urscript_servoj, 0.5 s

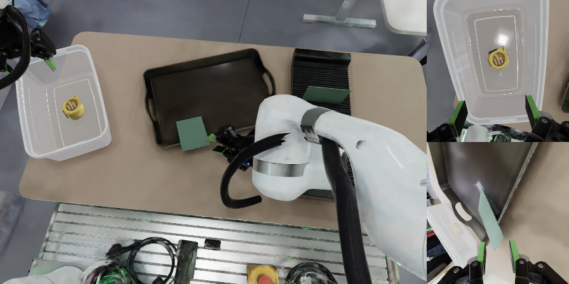R joints 28 7 18 -133 125 164 -34, 422 24 72, 33 70 -63, -48 -45 -75, 34. L joints -3 -10 9 -120 2 111 -20, 503 468 218, 0 0 -100, 45 -89 0, 83. Camera 149 2 762, 37 4 -93, 11 -99 0
servoj([0.4901, 0.1165, 0.3130, -2.3245, 2.1756, 2.8588, -0.5853]) # right
rq_move(151) # right
servoj([-0.0593, -0.1742, 0.1618, -2.1020, 0.0420, 1.9405, -0.3498]) # left
rq_move(3) # left

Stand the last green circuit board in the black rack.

servoj([0.4944, 0.1252, 0.3066, -2.3197, 2.2120, 2.8586, -0.6234]) # right
rq_move(150) # right
rq_move(2) # left
